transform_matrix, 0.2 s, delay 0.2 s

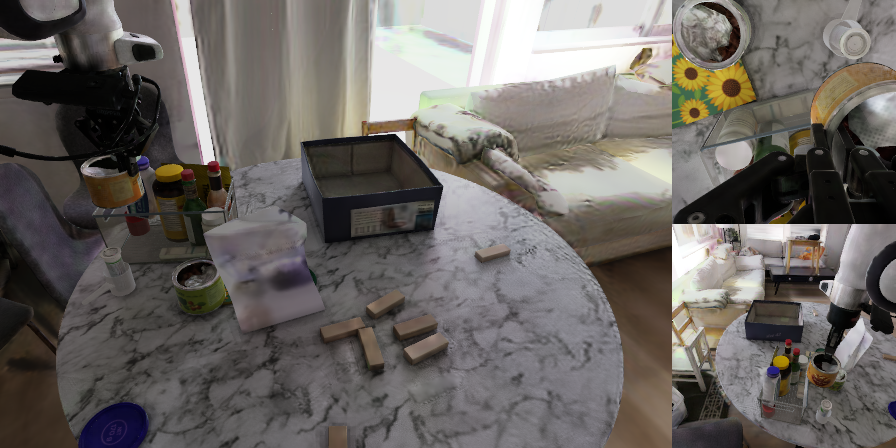R 551 136 245, 2 4 -100, -44 90 2, 9. Camera 242 -517 571, 67 48 -57, 59 -81 1
matrix: -0.896 -0.443 0.016 0.551 -0.442 0.896 0.036 0.136 -0.030 0.025 -0.999 0.245; gripper: 0.009

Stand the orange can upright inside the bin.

matrix: -0.895 -0.446 -0.002 0.585 -0.446 0.895 0.003 0.190 0.000 0.003 -1.000 0.244; gripper: 0.000
